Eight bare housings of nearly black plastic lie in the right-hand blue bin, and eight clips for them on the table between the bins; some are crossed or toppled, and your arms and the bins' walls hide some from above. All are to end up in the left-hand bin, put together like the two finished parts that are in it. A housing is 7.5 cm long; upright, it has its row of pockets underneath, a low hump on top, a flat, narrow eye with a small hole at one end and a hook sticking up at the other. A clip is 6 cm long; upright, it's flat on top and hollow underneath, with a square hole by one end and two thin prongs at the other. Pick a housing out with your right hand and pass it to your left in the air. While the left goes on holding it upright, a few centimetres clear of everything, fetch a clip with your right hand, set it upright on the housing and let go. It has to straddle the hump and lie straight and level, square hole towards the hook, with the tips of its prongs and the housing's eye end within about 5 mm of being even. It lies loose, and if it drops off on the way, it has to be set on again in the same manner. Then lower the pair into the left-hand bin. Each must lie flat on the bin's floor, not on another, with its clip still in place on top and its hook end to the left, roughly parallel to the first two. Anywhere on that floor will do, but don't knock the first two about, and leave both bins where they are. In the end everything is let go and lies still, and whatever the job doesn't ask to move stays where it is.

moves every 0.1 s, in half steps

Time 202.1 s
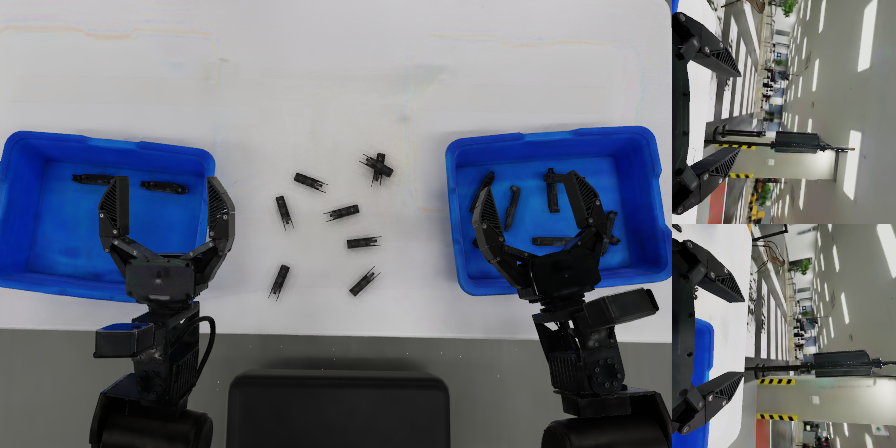C581 R558657292479506598598508520104e576651144 L452646292501478598600491497103e438654146

R511506489488498496487 L499508490484502500486
R521512477476494495487 L499514478467506502487
R530508472473494490489e574470492 L498510469464506501488e427468460
R532508472473494490494e575468498 L498508469466506501495e414470477
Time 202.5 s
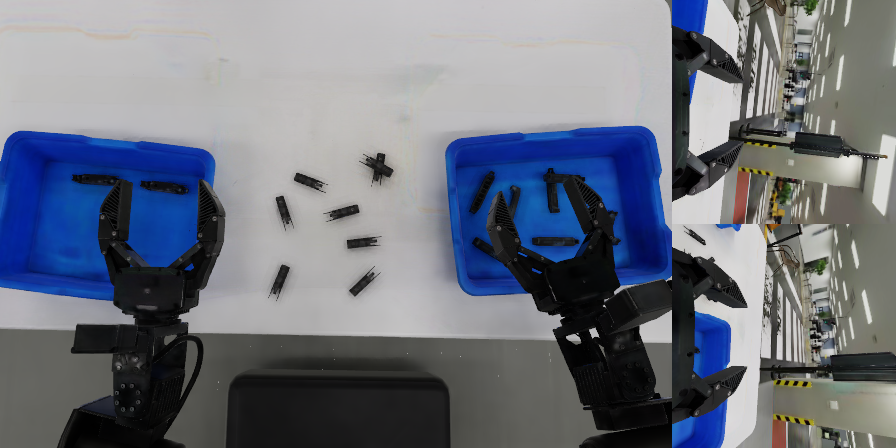C581 R562660288476523594597508523091e584648143 L451650288504500600599490496090e431650140

R530508472473492488500 L506508469465508503500
R532508474473492488500 L500508470463506503500
R532506474473494488500 L498506471465506505500e452490512
R533504476475494489500 L496504471465506505500e454500530
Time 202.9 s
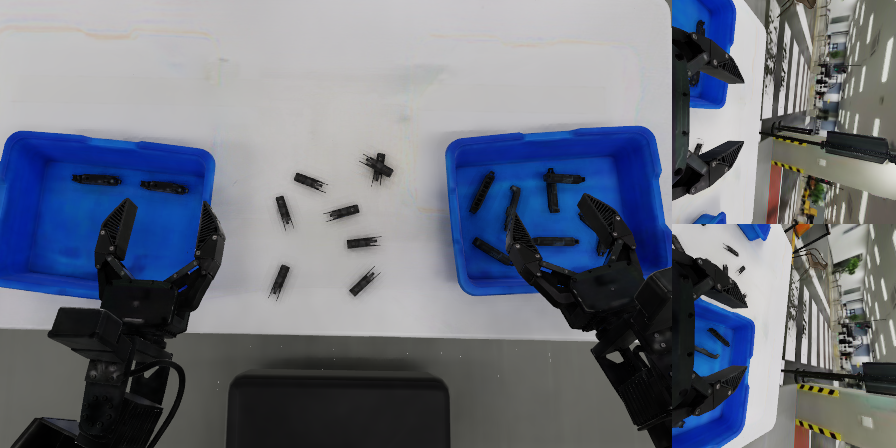C581 R567664281473544585596507527090e594644146 L452655282509529595599491494089e422648141

R533502478475494489500 L497504473467508508500
R533502478473494488500 L495500477467506508500
R533500480476494487500 L493500479467504506500
R533500482478494487500 L490494485471504506500e562556637
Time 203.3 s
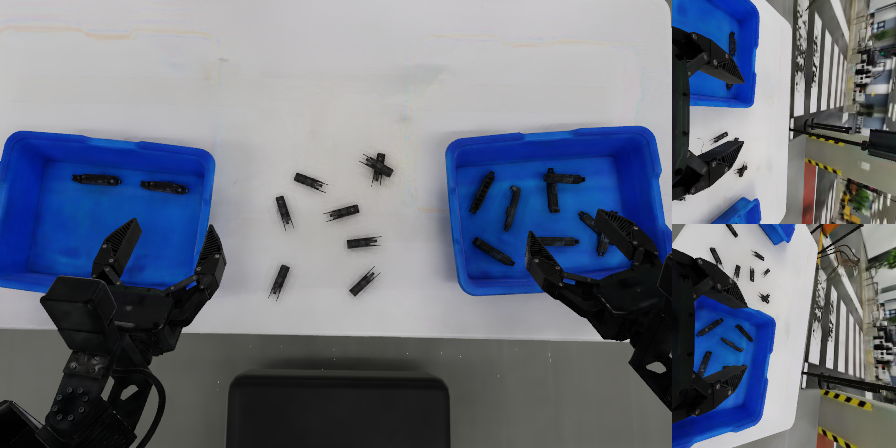C581 R571667276473561575595506530090e601642153 L453658275512552584599492490089e425654153

R533502480475494489500 L488496486471504508500e491524646
R535504480476494487500 L484504484466504510500e384472616
R535502482478494487500e547468557 L486514472456506510500e317428599
R531504480476494487500e566440547 L481522461446506511500e297394598
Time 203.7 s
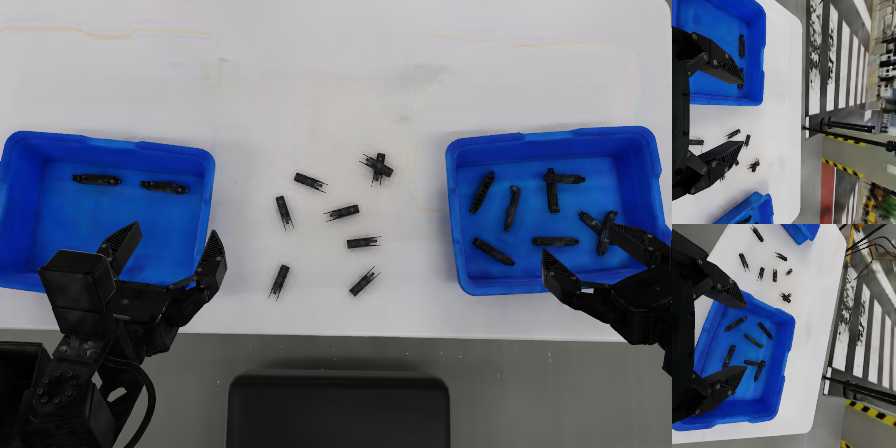C581 R577669270475577558594504535090e610637166 L454657272514567573599493488089e412651173

R537508479474494484500 L476534454439506516500e304362597
R535510476474492486500 L474536456443506519500e338348593
R531512478476494487500e556420532 L482526471460506515500
R529512482480496487500e545424526 L497516477471506508500
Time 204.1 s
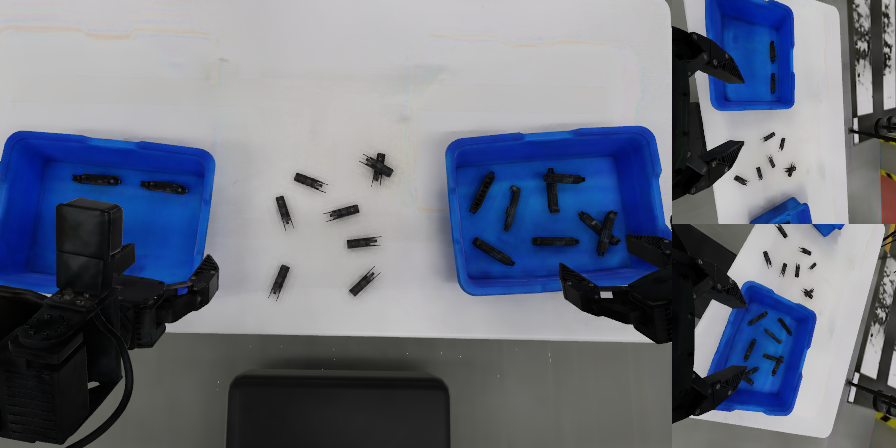C581 R583671265480588544592502538090e621623173 L451662265510588547599497485089e386629188

R522510483483496490500 L496510485479502507500e466430546
R513506490491498495500 L497506494489502505500e476446527
R509504493493498495500e524444505 L499506494489502505500
R509504491491498495500e527428506 L499506490487502504500
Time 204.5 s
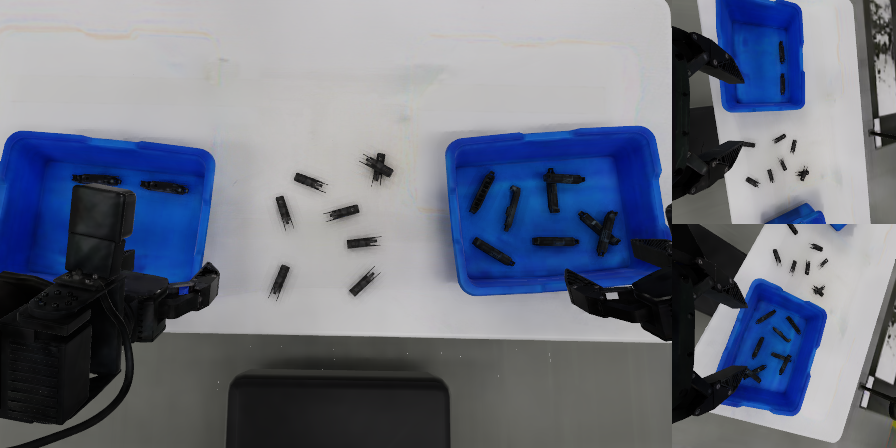C581 R585672263483592536592501540090e627611177 L451664262507593535599499484089e381618196

R516508486489496492500 L501504492487502504500e492468527
R512510485489498494500 L497506492487502504500e490460527
R511506489491498495500e516426514 L497506492487502504500
R511504493495498495500e517422510 L499504494490502503500
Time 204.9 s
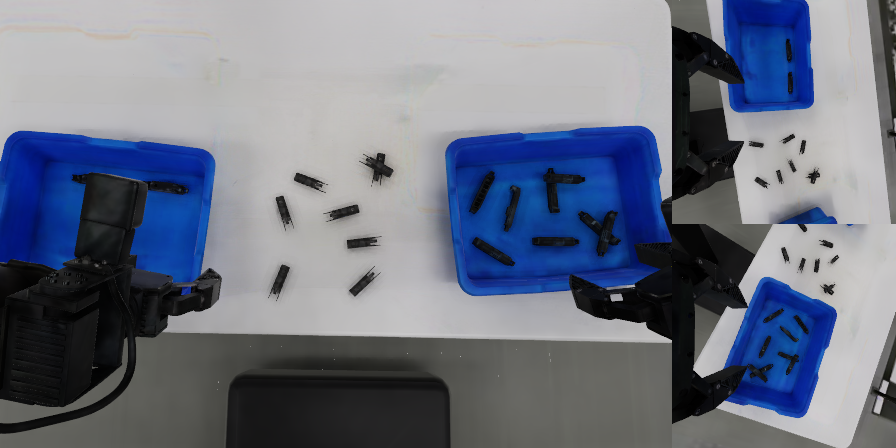C581 R587673261486595529591501541090e630600179 L450665260505596527598500482089e380613200

R511506491495498495500
R503504494 Le496486503
Re500506500 Le496488501
Re498512498
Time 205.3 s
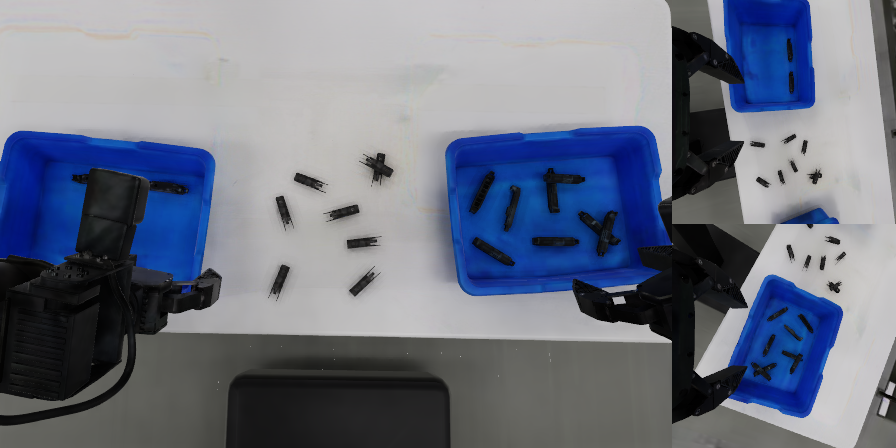C581 R588673260487595527591500542090e631595180 L450665260505597525598500482089e380611201

hold
hold
hold
hold
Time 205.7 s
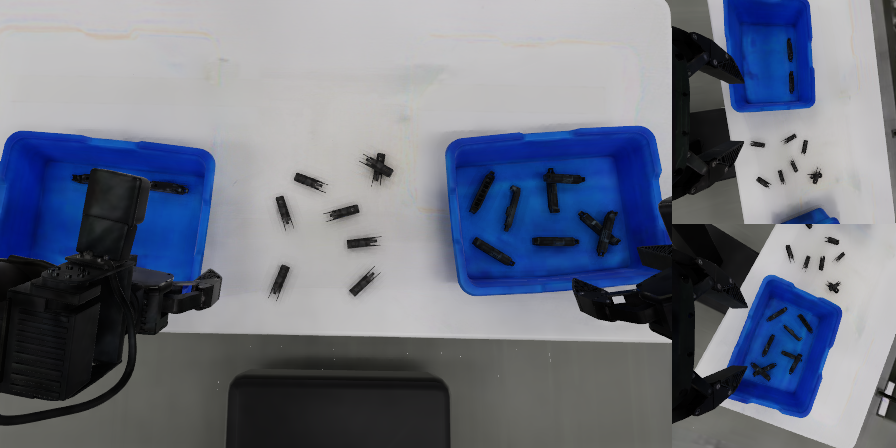C581 R588673260487595527591500542090e631595180 L450665260505597525598500482089e380611202

hold
hold
hold
R501510504502488500460 L513502506506514499460
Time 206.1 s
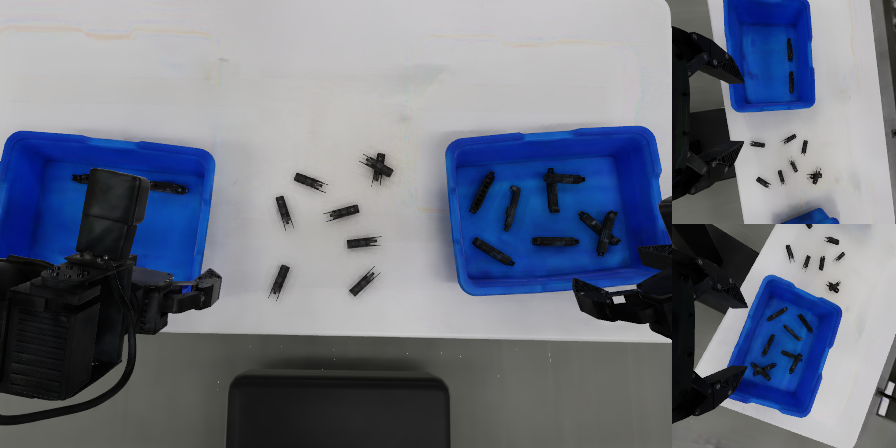C581 R589674260486595527590500543088e631595180 L451665260506596526598500480087e380611202

R503518510502476500460 L525504509514528498460
R498520512502472500460e505458509 L533504510515534496460e499488508
R503520510500470500464e507444511 L533504508513534494466e497486508
R508526503498470498477 L529502512515534494480
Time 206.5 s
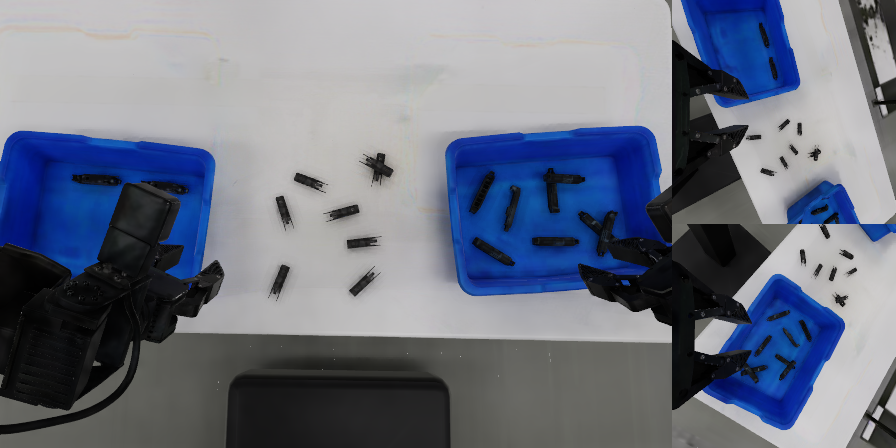C581 R589677263481595526581500559044e632590181 L457666262515593533592500460043e380610203

R505526507500472498486 L529504510515534494488
R501522510500472500495 L531504510513534492500
R499522510500470502500 L533504508511534491500
R500522512502472502500 L531504508511534489500
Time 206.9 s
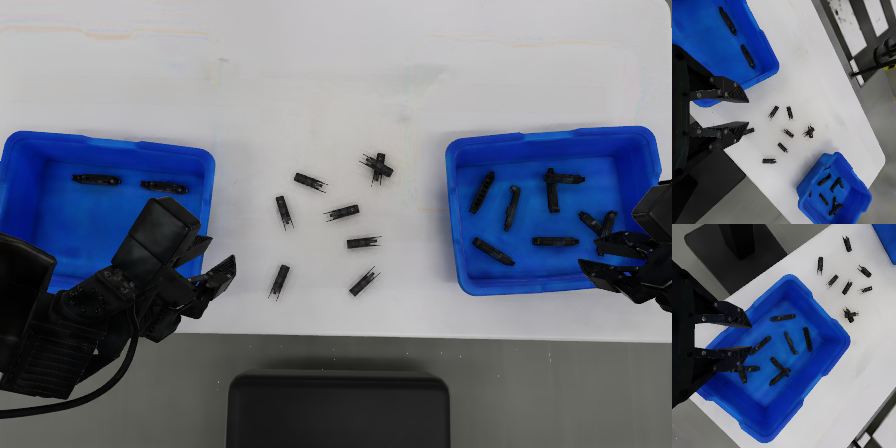C581 R590682265476595521565500576031e631594182 L464667265531588537577500436032e381613202

R503524510500472500500 L533504508511534489500
R503524508500472500500 L531502508511534489500e494502485
R500524512500472502500 L535502507510534487500e486484482
R505524511500472502500 L530504504508534489500
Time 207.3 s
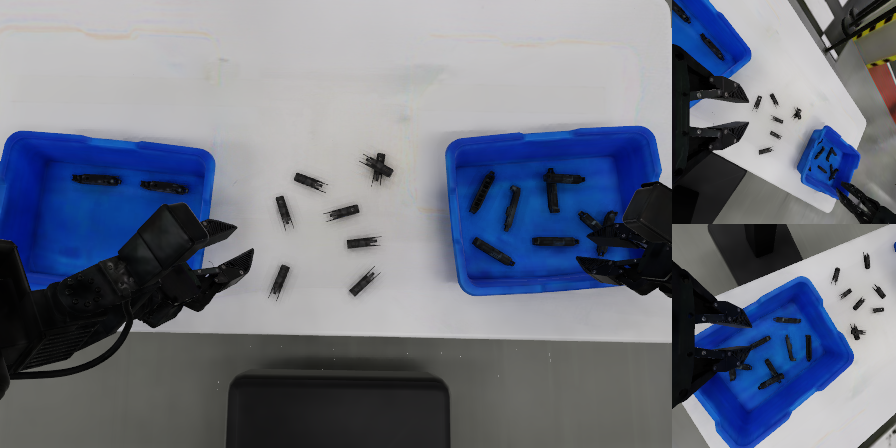C581 R591687267471595515547500588031e630599183 L471667268547581534558501419032e380614200

R502524512500472502500 L533510498506534487500
R506522513500472500500 L532510502506534487500
R502522512500472502500 L530512500504534486500
R504524513500472502500 L529510506504534486500
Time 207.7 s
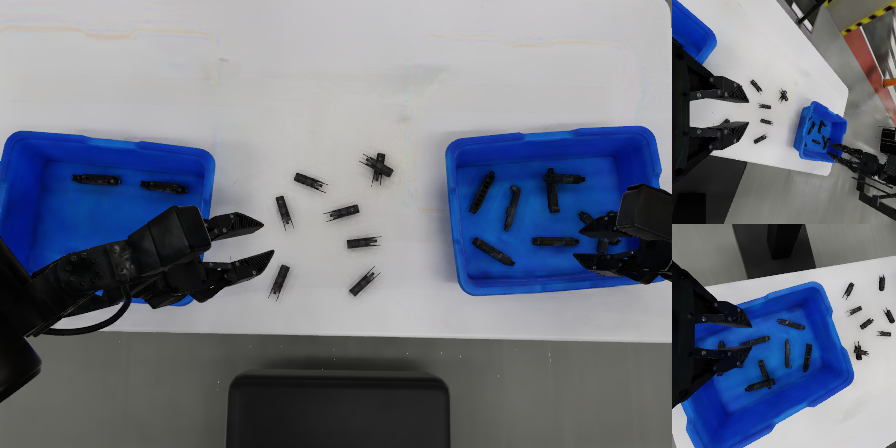C581 R591691270468594509527500596031e628605185 L478668269563574524535500406032e379613198

R506524513502472500500 L527510508504534486500
R504524513502474500500 L529510508504532484500
R503524510500478500500 L525508509502526486500
R503518508500486502500 L517508508499518492500
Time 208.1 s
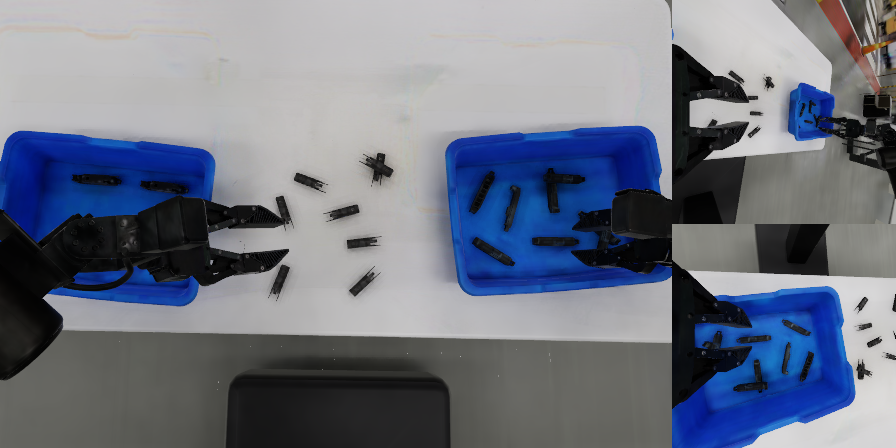C581 R592696272466594504510500599031e626611189 L483669270574567510514500401032e381616200

R501514506500492502500 L513504508501514494500
R503514504500494500500 L511502508501512494500
R500516502500492500500 L509504505499510494500
R502514502500492500500 L509502505499510494500
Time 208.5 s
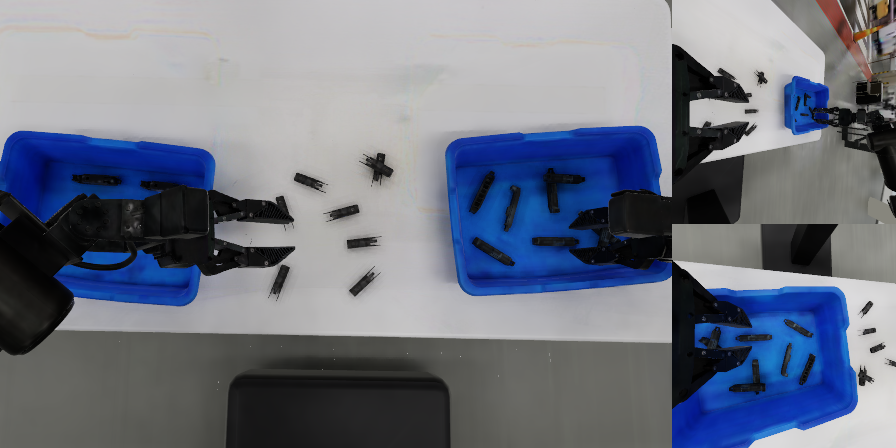C581 R592699272466594502505500600031e624613190 L486670271577563503505500400032e384618203

R502514502500492500500 L509504505501510494500
R502512502500494500500 L509502507501510496500
R500508502 L506502503
L501500504
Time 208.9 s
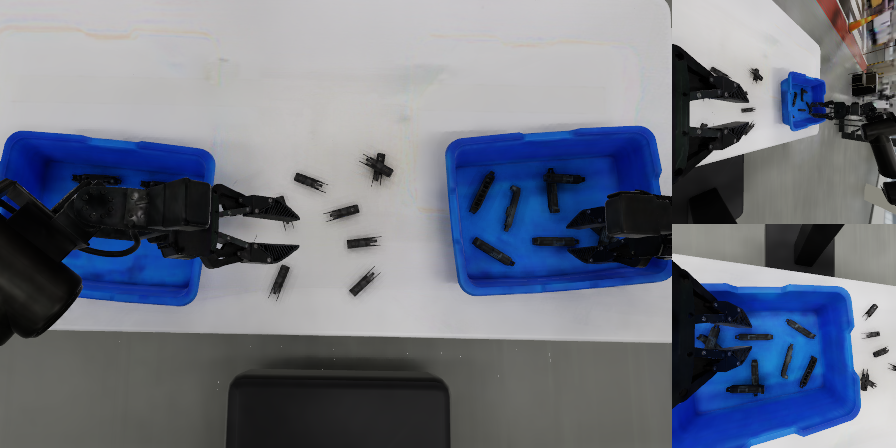C581 R593701273466594501502500600031e623615192 L487670271579562499499500400032e385620205

hold
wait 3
R500506500
R498512500
R498512498
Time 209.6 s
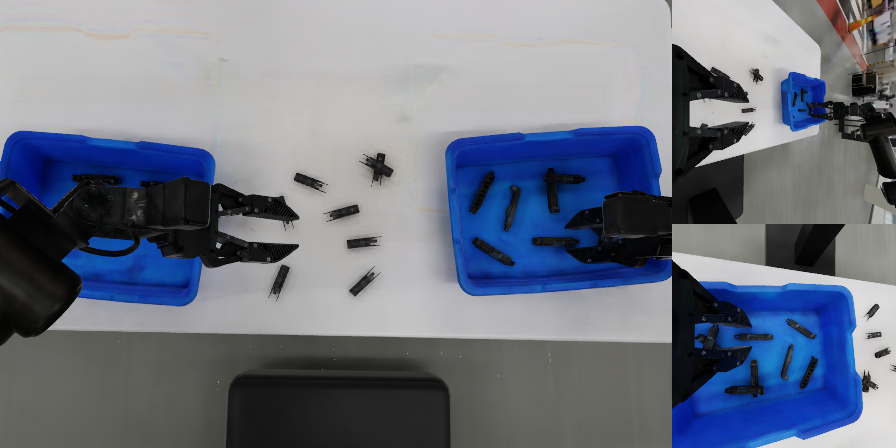C581 R592702273466594501502500600031e623616192 L487670272579562499499500400032e386620205

R500512498
R500514498
R498514498
R498514498
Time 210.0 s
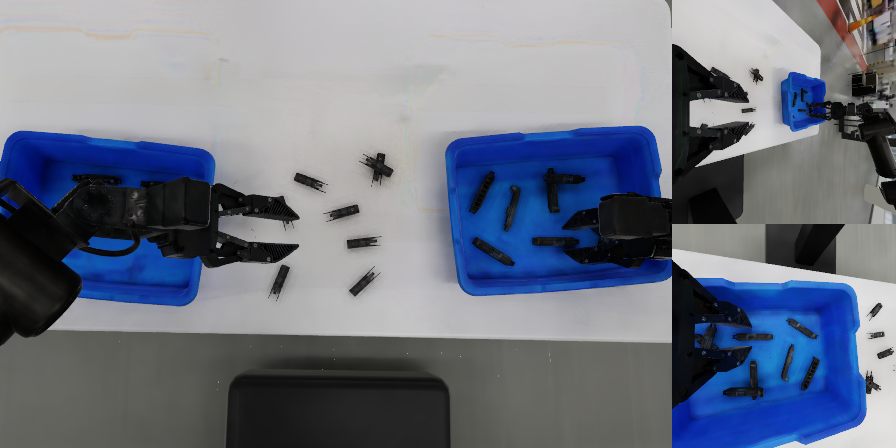C581 R592704273466594501502500600031e622617192 L487670272579562499499500400032e386620205

R500516498
R500514498
R500512498
R500510500
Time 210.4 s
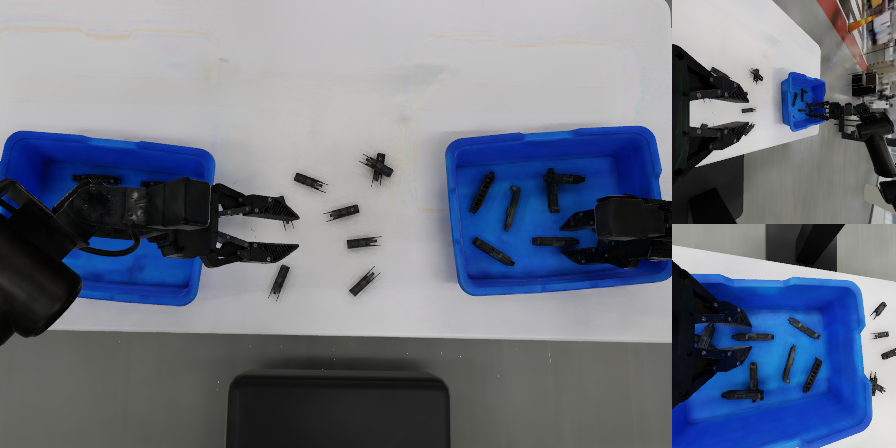C581 R592707273466594501502500600031e622618192 L487670272579562499499500400032e386620205

R500508500
R500506500
R500506500
R500506500
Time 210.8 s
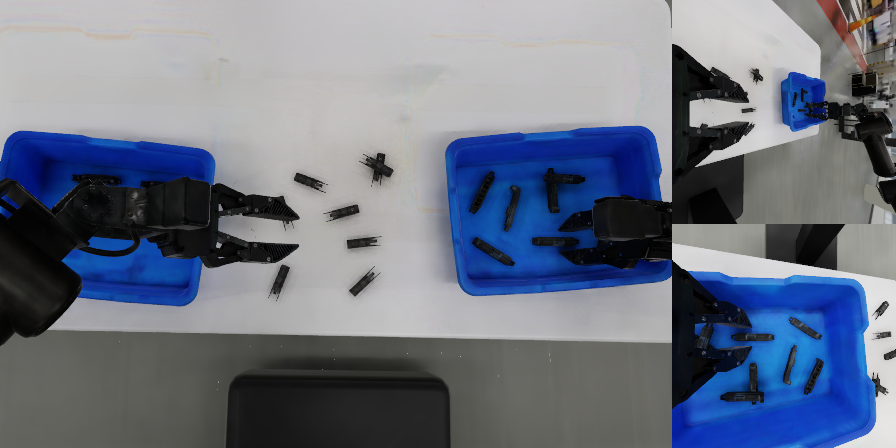C581 R592708273466594501502500600031e621618193 L487670272579562499499500400032e386620205

R500506500
R500506500
R500506500
R500506500
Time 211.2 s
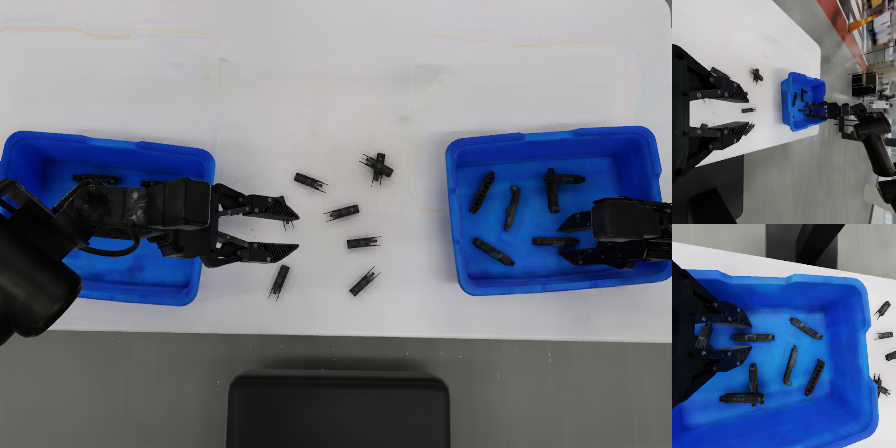C581 R592709273466594501502500600031e621619193 L487670272579562499499500400032e386620205

R500508500
R500500500
hold
hold
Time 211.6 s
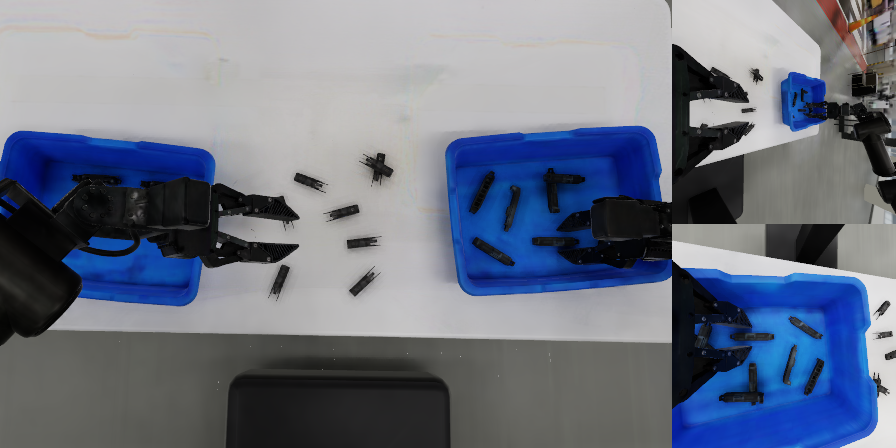C581 R592709273466594501502500600030e621619193 L487670272579562499499500400032e386620205

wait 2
R502498498
R502494498
R502496498500500500470
R502498500500500500470
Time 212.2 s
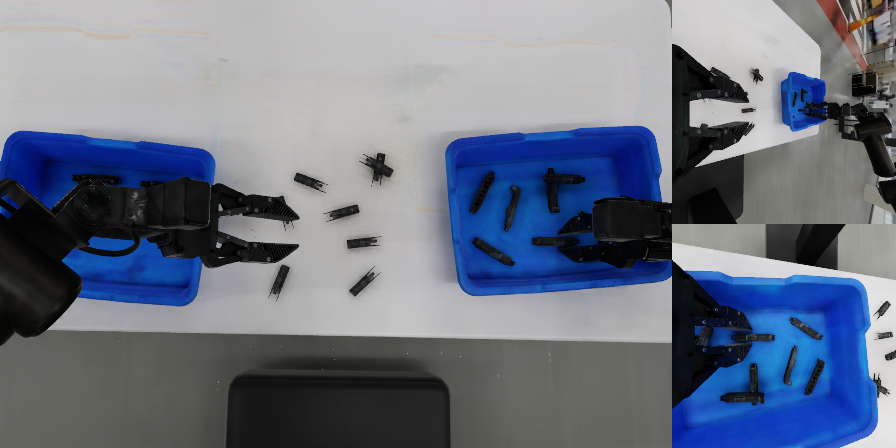C581 R592708273466594501502500600022e621618193 L487670272579562499499500400032e386620205

R500498500500500500479
R500498502500500500488
R500498502500500500488
R502498502500500500488
R496474501
R490450503
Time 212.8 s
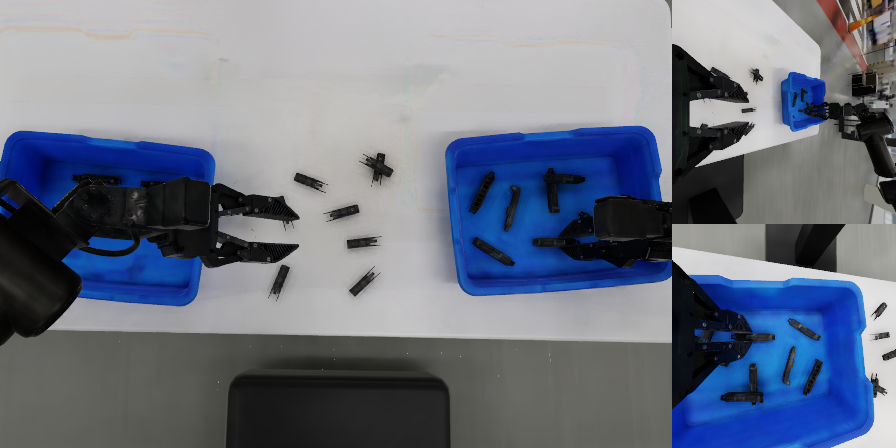C581 R592705272466594500502501600013e622617192 L487670272579562499499500400032e386620205

R469444502
R448452499
R440460498
R441462500
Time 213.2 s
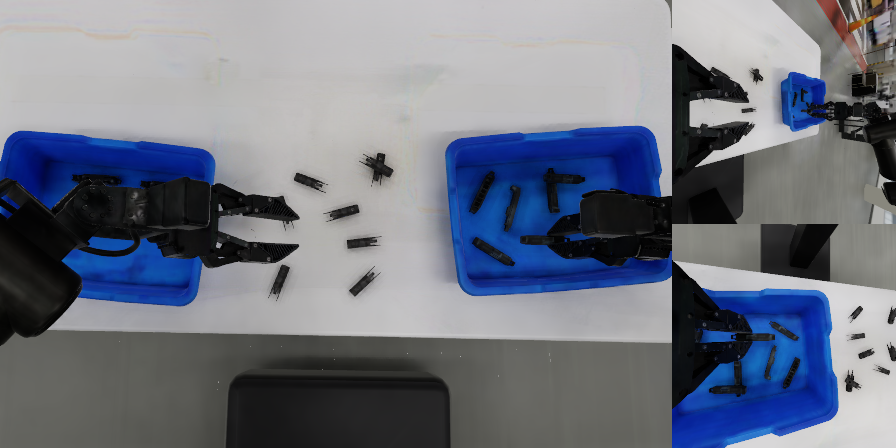C581 R584697272466594500502500600013e623615192 L487670272579562499499500400032e386620205

R439460502
R433458501
R454474500
R454476498 L512502500
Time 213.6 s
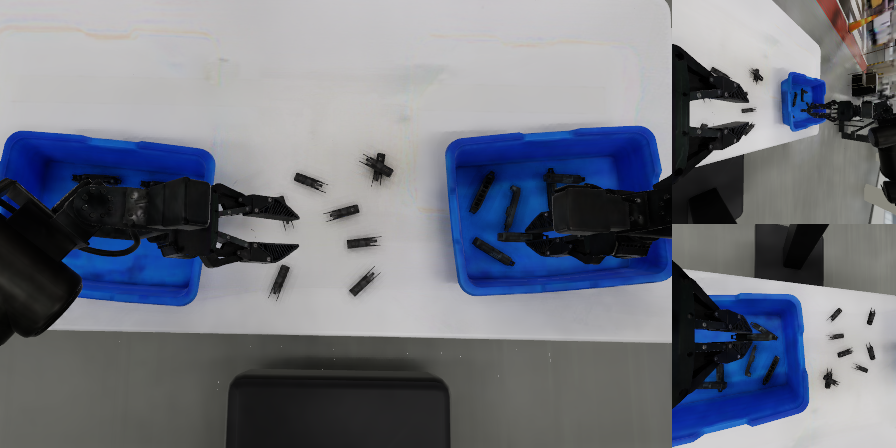C581 R572690272466594501502500600013e623615194 L487670272579562499499500400032e386621205

R446470497 L524504499
R430462499 L530506500
R454476500 L518504500
R450484499 L516504500
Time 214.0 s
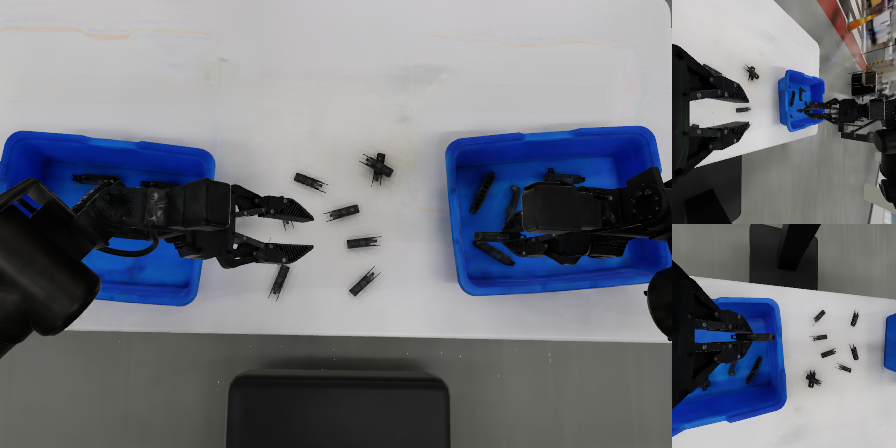C581 R562685272466594501502500600013e620617197 L492671271579562499499500400032e388623207

R439488500 L522506501
R420486497 L530506500
R452492498e478524517 L518502498
R450496497e475524519 L516502500
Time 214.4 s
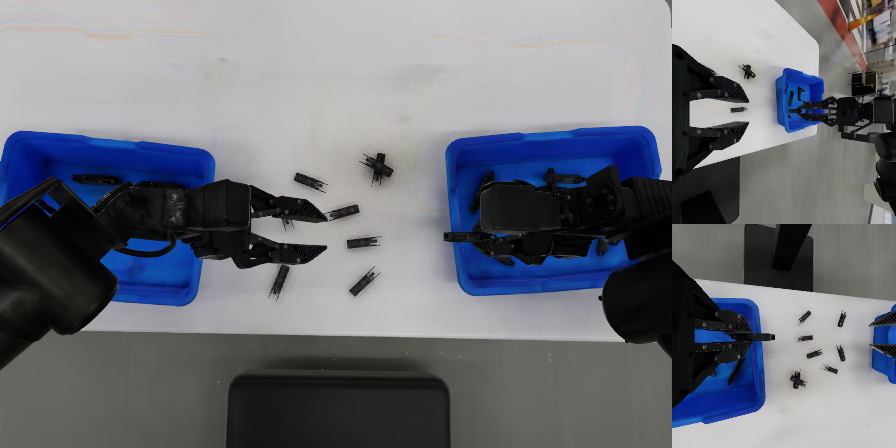C581 R551683272466594501502500600013e616622202 L496672271579562499499500400032e391625208

R437498500500498500490 L520504501
R418496495 L528506500
R450496497 L518504500
R450498497 L518504500
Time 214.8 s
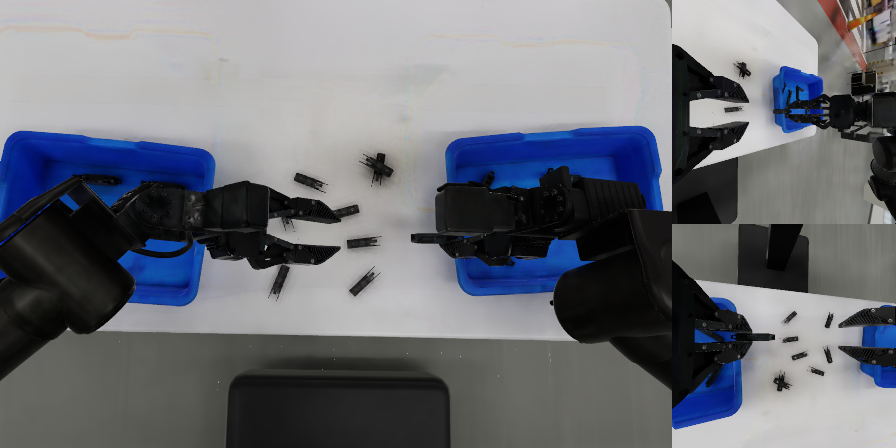C581 R539683271466594500501500600013e610626207 L501673271579562499499500400032e393626210

R439498500 L520506503
R428496496 L524506499
R448496497 L516504500
R476498499 L520512501
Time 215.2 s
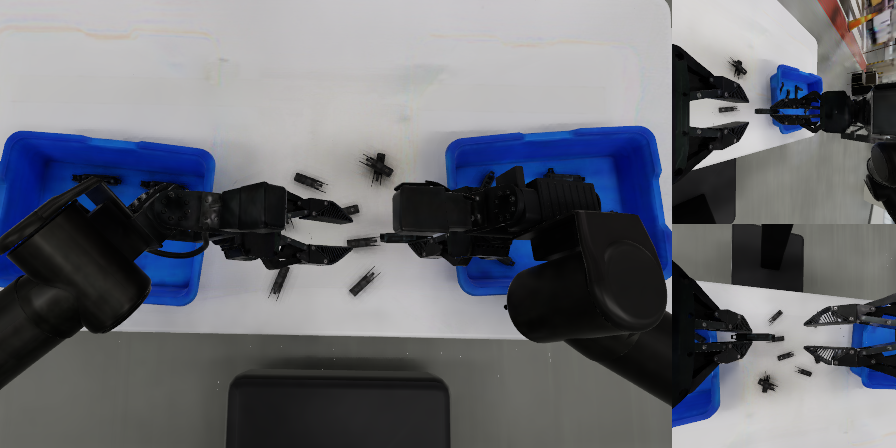C581 R529682271466594500501500600013e604628212 L504674271579561499499500400032e395628212

R492500499 L524518503
L522520499
L516516500
L514514502
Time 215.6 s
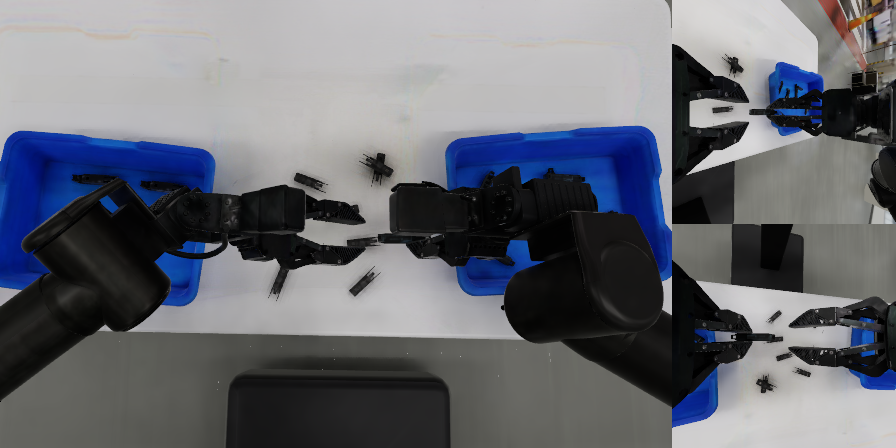C581 R528682271466594500501500600013e604628213 L509677271579562499499500400032e398630213

L512512502
L510510501
L510508501
L512510502
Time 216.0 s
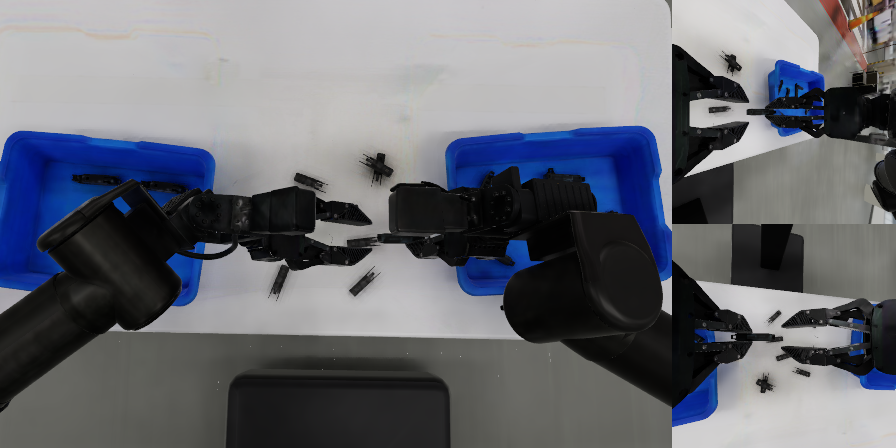C581 R528682271466594500500500600013e604628213 L511679271579562499499500400032e400632214

L508506501
L504502501
hold
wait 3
L506512501
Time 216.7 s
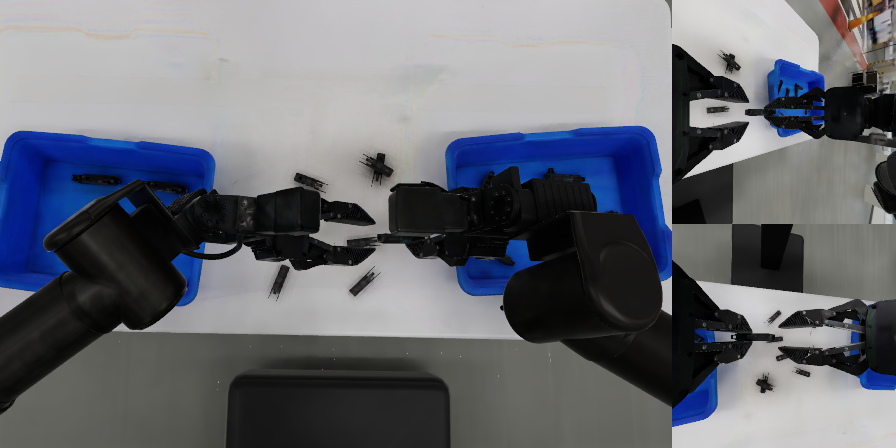C581 R528682271466594500500500600013e604628213 L512680272579562499499500400032e401632214

L514524500
L519524496
L519520496
L514512498
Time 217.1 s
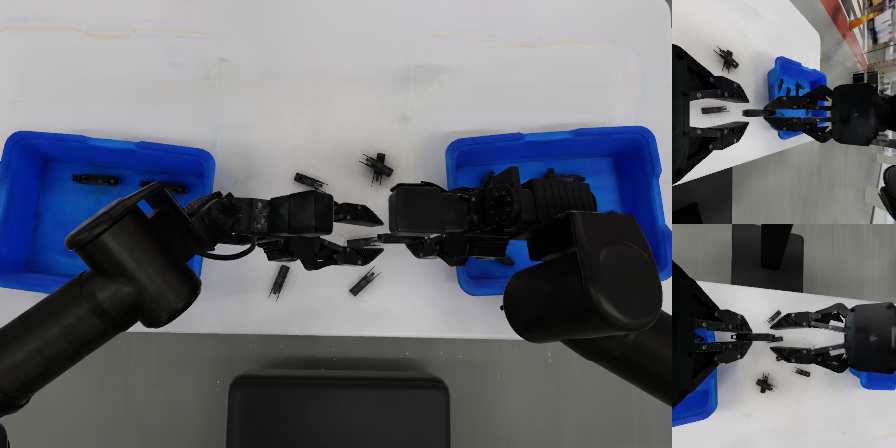C581 R528682271466594500500500600013e604628213 L516684271579562499499500400032e404634215

L510508497
L504504501
hold
L500502500502498500468
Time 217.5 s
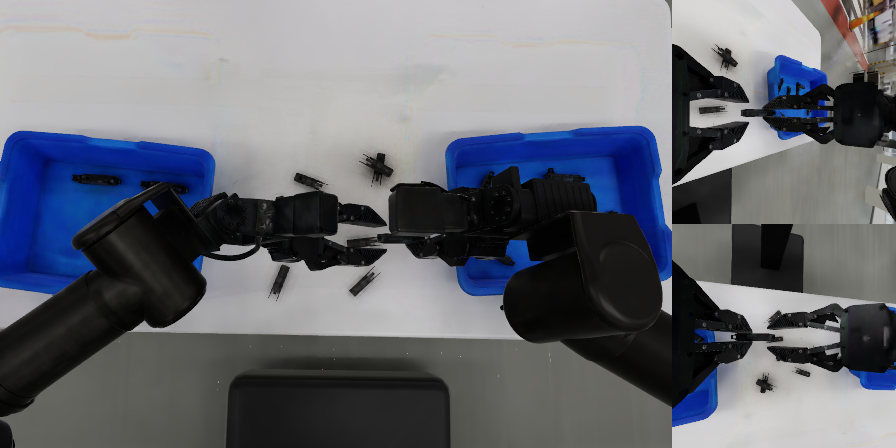C581 R528682271466594500500500600013e604628213 L517685272579562500500500400027e405635215

L500500498502498500468
L499500496500500500477
L498502500500500500487
L498502500500500500487
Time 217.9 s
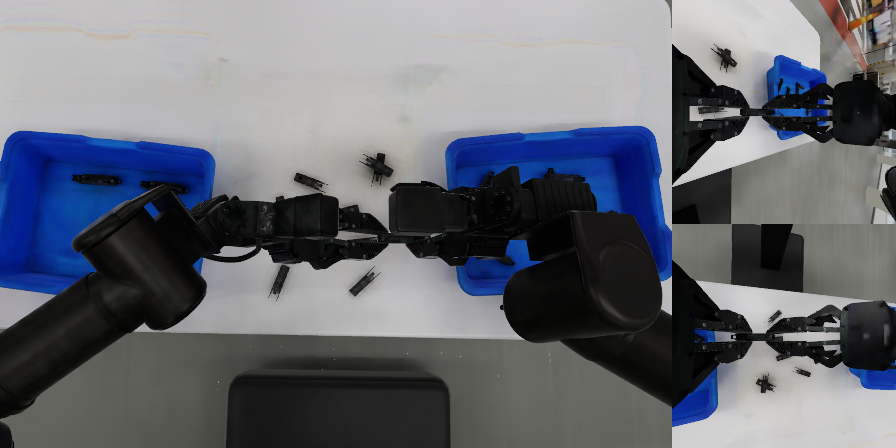C581 R528682271466594500501500600013e604628213 L517685271579562500499501400013e404635215

L498500500500500500487
R500500500500500500518
R500500500500500500518
R500500500500500500515
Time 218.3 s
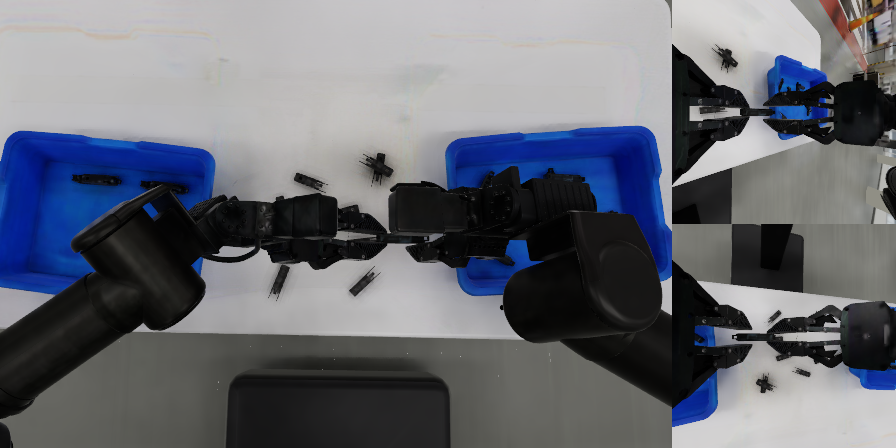C581 R528682271466594500501500600026e604628213 L516685271579562500500501400013e404635214

R500500500500500500506
hold
hold
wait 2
R504488499
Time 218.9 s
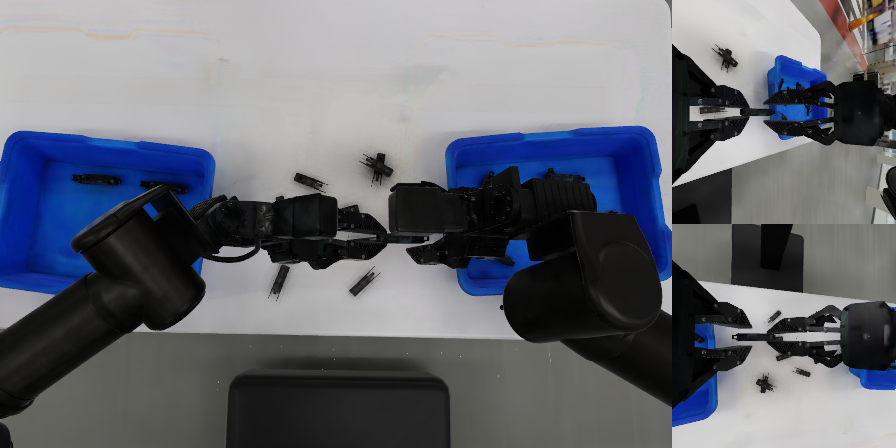C581 R528682271466594500500500600029e604628213 L516685271579562500500501400013e404635214

R508478499
R516462504
R520454505
R513468506 L472500500
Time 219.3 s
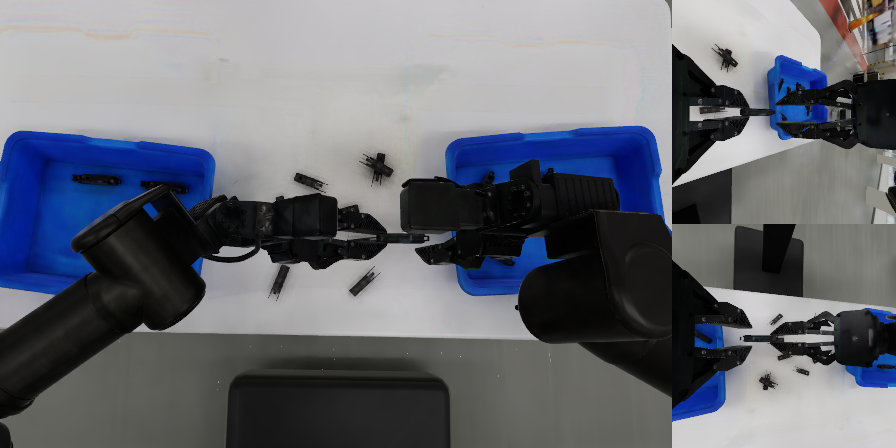C581 R531675271466594500500500600029e606625214 L516685271579561500499501400013e403634214

R505488505 L441498500
L421502504
Re508488503 L456500500
R482522502500498500500e493500509 L456502500
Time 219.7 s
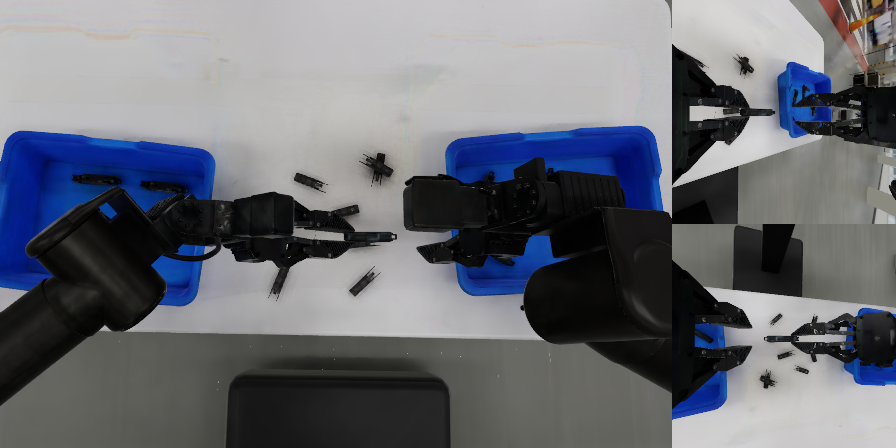C581 R531675271466594500500500600029e606624214 L505684271579562500499501400013e396631210

R463546503500494500500 L442498498
R450562497498490502500 L421502504
R470540498 L451502502
R470540498498496500500 L451502502
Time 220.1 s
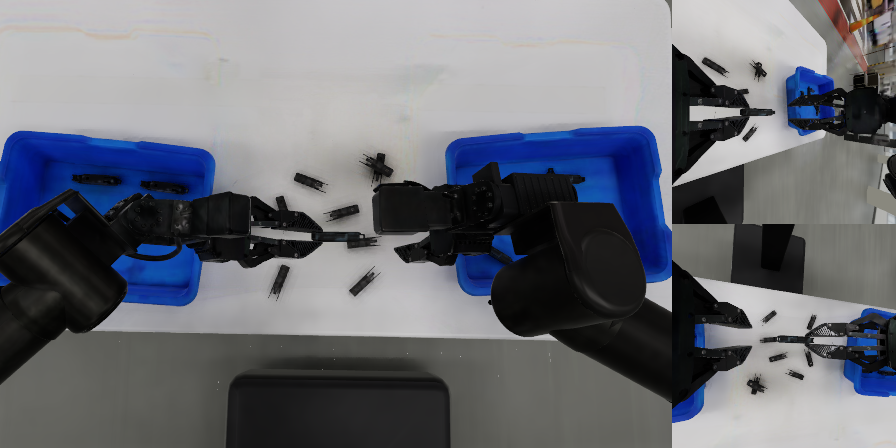C581 R524684272466594499496500600029e601628216 L493684271579561500499501400013e391627206

R459550503500494500500 L442498498
R454556496498492500500 L427502504e475484473
R470540496 L453502502e487494480
R478534499500496500500 L480504501
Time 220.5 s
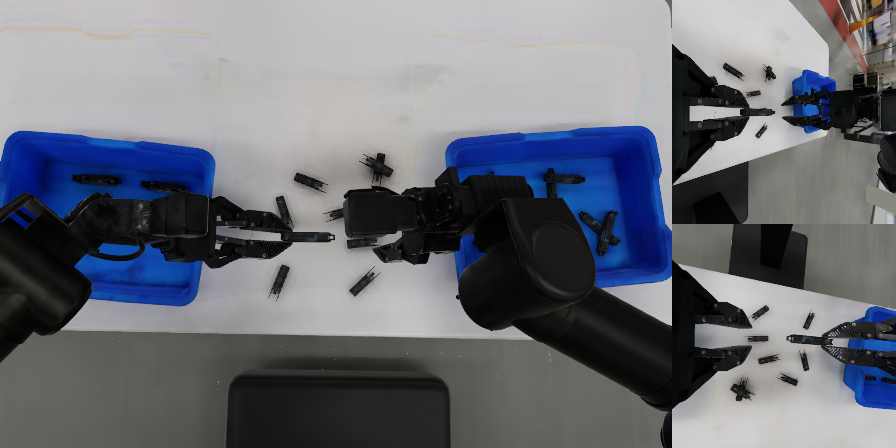C581 R517692273466594498492500600029e596631218 L483684272579561500499501400013e387624202

R482534500 L494502499
R484534496
R486528496498498500500
R488524496
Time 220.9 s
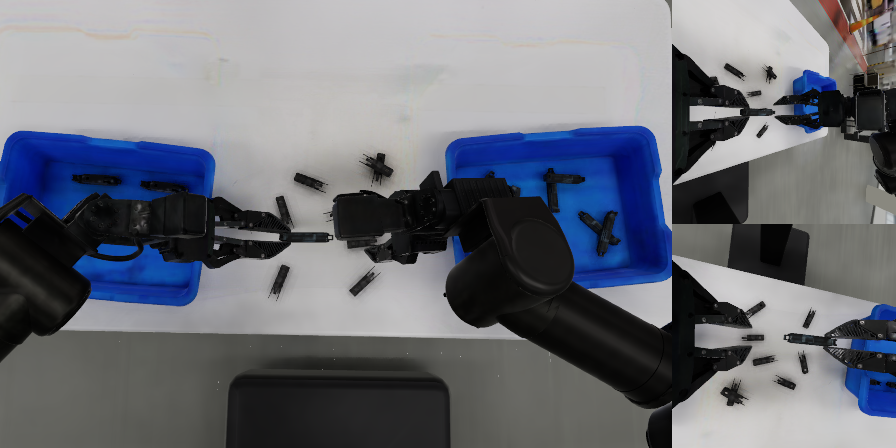C581 R514697273466594497491500600029e593633218 L483684272579562500499501400013e387624202

R490520499
R490518499500498500500
R490516497
R490516497
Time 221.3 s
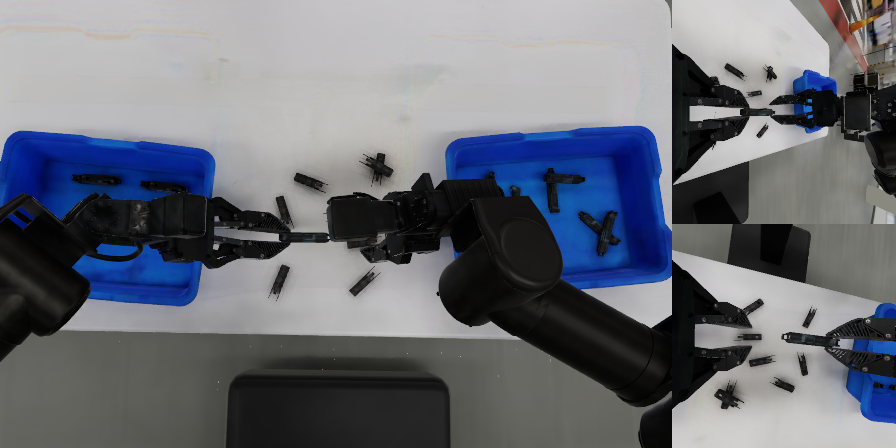C581 R513700273467594497490500599029e592634218 L483684271579562500499501400013e387624202

R492516497
R494510497
R496506497
R496504497
